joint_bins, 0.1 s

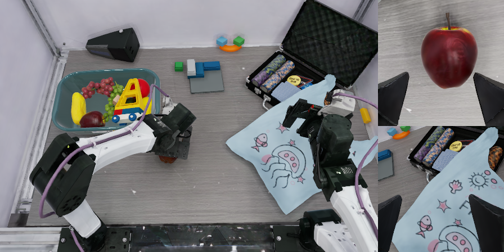R joints 6 41 28 -1 12 17, 302 -295 218, 97 -10 -23, -15 -96 -23, 85. L joints -45 95 61 -37 -21 -32, 264 108 68, 46 5 -88, -14 -98 -13, 85. Camera -172 14 970, 50 2 -87, 0 -100 -2

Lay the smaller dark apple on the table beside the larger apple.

128 128 128 128 128 128 254 142 117 129 127 142 161 255
